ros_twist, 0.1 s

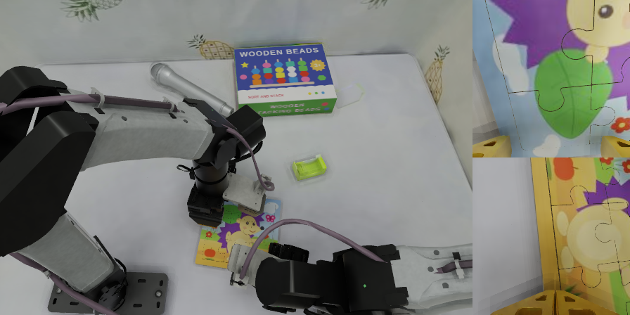R 46 -31 18, 29 53 -80, 95 -22 20, 0. L 172 56 19, -5 3 -100, -98 18 5, 54. Camera -77 -8 635, 50 3 -87, 4 -100 -2

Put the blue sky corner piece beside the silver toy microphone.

right_twist: {linear: {x: 0.000, y: 0.000, z: 0.000}, angular: {x: 0.00, y: 0.00, z: 0.00}}
right_gripper: {position: 0.000}
left_twist: {linear: {x: -0.033, y: 0.002, z: 0.008}, angular: {x: -0.04, y: 0.07, z: 0.04}}
left_gripper: {position: 0.054}
